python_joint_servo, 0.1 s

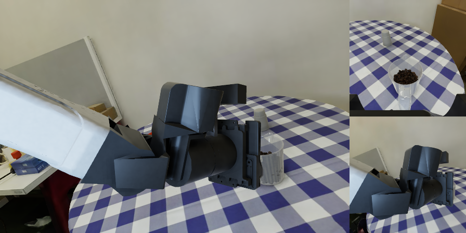R joints -39 119 69 21 -26 -14, 454 -285 91, 89 -16 -44, -18 -98 0, 48. Camera 140 -404 339, 76 57 -31, 49 -82 -30
arm.servo_j([-0.680, 2.075, 1.202, 0.364, -0.448, -0.236])
arm.gripper.move(0.048)

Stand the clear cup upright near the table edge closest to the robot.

arm.servo_j([-0.660, 2.123, 1.232, 0.401, -0.426, -0.222])
arm.gripper.move(0.049)
